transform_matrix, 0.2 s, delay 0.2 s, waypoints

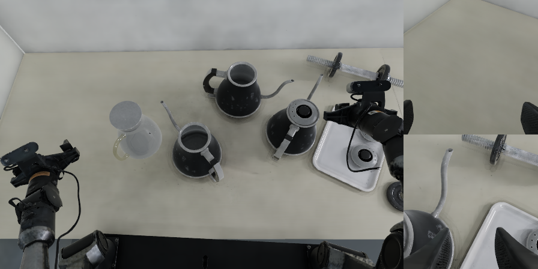R 378 -361 202, 67 -2 -74, 2 -100 4, 41. L 238 441 180, 71 42 -57, 51 -86 0, 98. Camera 4 -2 869, 40 4 -92, 3 -100 -3
right matrix: 0.738 0.023 0.674 0.378 0.047 -0.999 -0.017 -0.361 0.673 0.045 -0.738 0.202; gripper: 0.041
left matrix: 0.493 0.509 0.705 0.238 0.295 -0.860 0.415 0.441 0.819 0.003 -0.574 0.180; gripper: 0.098

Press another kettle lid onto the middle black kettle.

right matrix: 0.730 -0.203 0.652 0.381 -0.115 -0.978 -0.175 -0.415 0.673 0.053 -0.737 0.160; gripper: 0.042
left matrix: 0.493 0.510 0.705 0.238 0.295 -0.860 0.415 0.441 0.819 0.003 -0.574 0.180; gripper: 0.099
